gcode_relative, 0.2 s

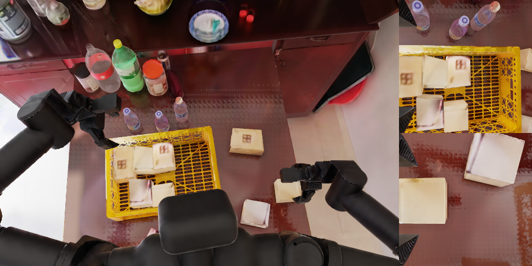R 228 -381 119, 1 17 -98, 100 -5 0, 92. L 433 238 332, 0 -34 -94, -100 0 0, 103. Camera 17 -20 1313, 37 -2 -93, -9 -100 -2

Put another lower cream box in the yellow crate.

T1 G91 G1 X1.0 Y-1.8 Z-24.5 A0.0 B-0.1 C0.4 S102.7
T2 G91 G1 X0.0 Y0.0 Z0.0 A0.0 B0.0 C0.0 S102.6
